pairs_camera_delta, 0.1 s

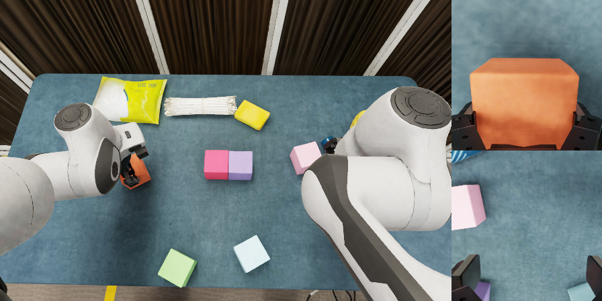R 236 72 644, 1 38 92, 10 92 -38, 85. L -278 58 838, 2 37 93, 47 81 -34, 62. Camera 858, -1 -39 -92

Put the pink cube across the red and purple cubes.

R: position x=+3 y=-21 z=+40 rotation rx=-0.5 ry=-1.0 rz=-2.9 | L: position x=+35 y=-9 z=-5 rotation rx=-1.3 ry=+2.8 rz=+8.6 grip=-21
